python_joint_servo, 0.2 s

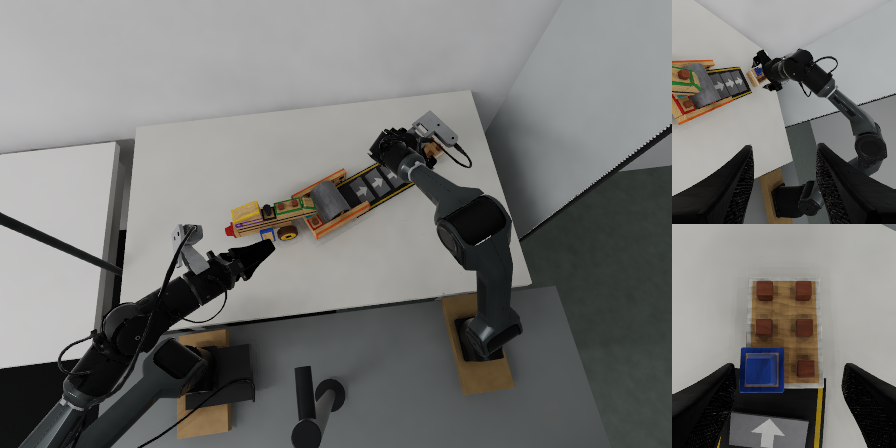R joints 22 121 -88 -33 63 93, 454 -246 69, 26 -42 -87, -85 -53 0, 81. L joints -40 35 -36 -35 27 -26, 157 116 306, 54 -78 -32, -20 -48 85, 49. Camera -46 -5 908, 37 -2 -93, -9 -100 -2
right.servo_j([0.384, 2.108, -1.531, -0.569, 1.105, 1.629])
right.gripper.move(0.081)
left.servo_j([-0.694, 0.606, -0.620, -0.612, 0.476, -0.454])
left.gripper.move(0.049)

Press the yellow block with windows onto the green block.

right.servo_j([0.374, 2.128, -1.505, -0.585, 1.040, 1.656])
right.gripper.move(0.082)
